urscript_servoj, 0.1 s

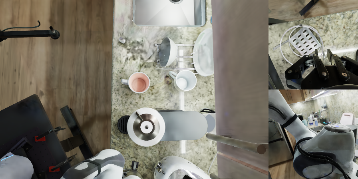R joints -15 22 -13 -135 9 157 3, 444 -250 77, 0 0 -100, 64 77 0, 32. Camera 566 -32 1132, 6 10 -99, 88 -48 1
servoj([-0.2597, 0.3827, -0.2312, -2.3504, 0.1624, 2.7356, 0.0488])
rq_move(162)

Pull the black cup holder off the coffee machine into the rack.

servoj([-0.2593, 0.3773, -0.2320, -2.3579, 0.1617, 2.7333, 0.0489])
